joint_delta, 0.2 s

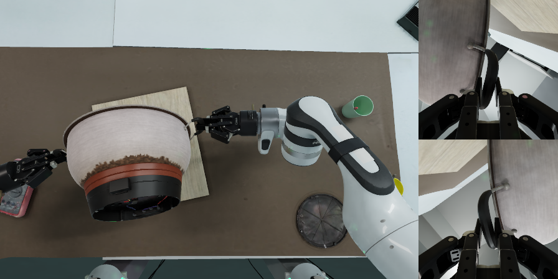R joints 3 22 16 -108 93 114 84, 585 21 216, 1 99 -14, -83 8 55, 21. L joints 3 -4 27 -139 -77 92 -77, 489 421 220, 42 -89 -16, 72 43 -54, 20. Camera 458 10 879, 12 -2 -99, 0 -100 2

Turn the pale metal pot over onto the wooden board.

R528487493486428580762480 L496504479498552578267480
